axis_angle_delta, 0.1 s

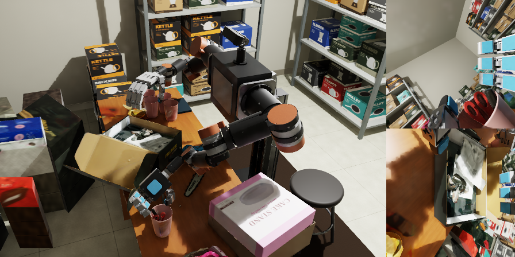R 393 -313 251, 5 15 -99, -98 -17 -7, 126, tips -101 -37 149, -153 -186 136, -124 -205 134, -97 -224 130. L 551 391 160, 10 88 46, 99 -7 -8, 62, tips -101 59 139, -112 136 142, -83 148 140, -54 162 136. Camera 786 1472 1305, -28 -78 -56, -94 34 0

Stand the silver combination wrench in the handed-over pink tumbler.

right position: 0.0 0.0 0.0; rotation: -0.93 -0.22 -0.29 0.1; gripper: 12.8; thumb: 0.0 0.0 0.0; index: 0.1 0.1 0.0; middle: 0.1 0.1 0.0; ring: 0.0 0.0 0.0
left position: 0.0 0.0 0.2; rotation: 0.45 -0.55 -0.70 0.1; gripper: 7.1; thumb: 0.0 -0.1 0.1; index: -0.3 0.5 0.1; middle: -0.3 0.4 0.1; ring: -0.2 0.5 0.1
